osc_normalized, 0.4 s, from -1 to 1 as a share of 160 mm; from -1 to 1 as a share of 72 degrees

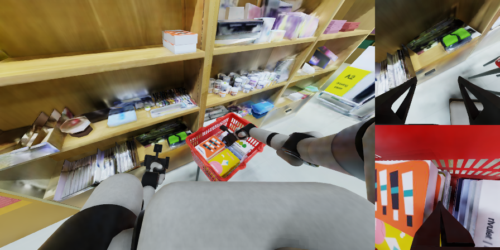R 537 -185 -539, 14 50 -85, 66 -69 -29, 0. L 400 247 -494, 75 13 -64, 0 -98 -20, 89. Base. Camera 66 60 138, 70 1 -72, 1 -100 0

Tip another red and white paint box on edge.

[0.041, -0.048, 0.010, 0.019, 0.011, 0.002, 1.00, 0.000, 0.000, 0.000, 0.000, 0.000, 0.000, -0.99, 0.000, 0.000, 0.000]
